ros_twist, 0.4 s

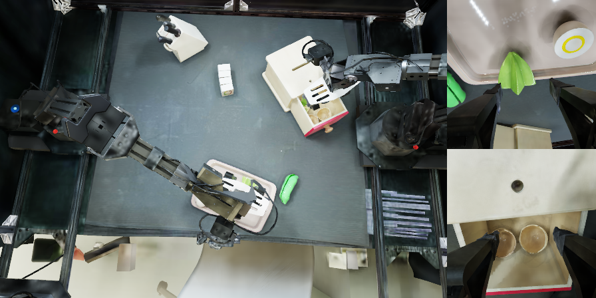R 80 -251 85, 12 4 -99, 47 -88 2, 54. L -167 -46 56, 32 -13 -94, 37 93 0, 53. Camera -293 6 912, 25 1 -97, 5 -100 0

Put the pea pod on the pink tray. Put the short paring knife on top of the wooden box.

right_twist: {linear: {x: -0.100, y: 0.026, z: 0.083}, angular: {x: -0.01, y: 0.05, z: -0.34}}
right_gripper: {position: 0.053}
left_twist: {linear: {x: 0.064, y: 0.049, z: 0.077}, angular: {x: -0.16, y: 0.13, z: 0.42}}
left_gripper: {position: 0.053}
